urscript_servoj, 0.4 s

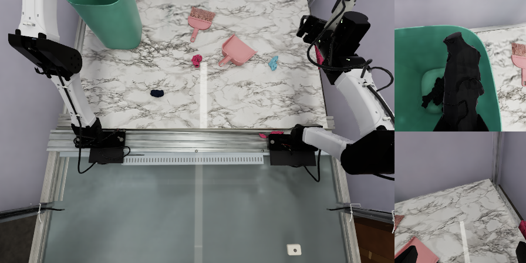R joints 2 62 45 -4 3 14, 374 -402 252, 93 -3 -36, -11 -97 -22, 94. L joints -9 122 145 -78 2 -3, 496 319 305, 58 -12 -81, -14 -99 5, 25. Camera -150 2 812, 23 0 -97, 1 -100 1
servoj([0.0375, 1.0886, 0.7864, -0.0778, 0.0517, 0.2509]) # right
rq_move(0) # right
servoj([-0.1566, 2.1326, 2.5360, -1.3569, 0.0397, -0.0437]) # left
rq_move(187) # left

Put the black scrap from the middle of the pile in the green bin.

servoj([-0.0797, 2.2611, 2.5858, -1.4172, 0.0865, -0.0016]) # left
rq_move(196) # left
